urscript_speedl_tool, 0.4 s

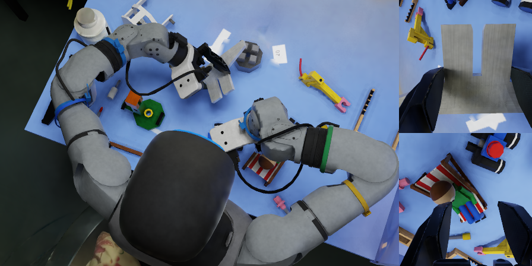R 111 871 186, 1 100 1, -31 -1 95, 44. L 33 908 321, 70 68 -22, -71 64 -30, 60. Camera 1008, 0 98 22, 100 0 0

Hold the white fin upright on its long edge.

speedl(in_tool([0.001, -0.001, 0.001, 0.00, 0.00, 0.00]), a=5) # right
rq_move(115) # right
speedl(in_tool([0.004, -0.085, 0.003, 0.92, -0.12, -0.53]), a=5) # left
rq_move(195) # left
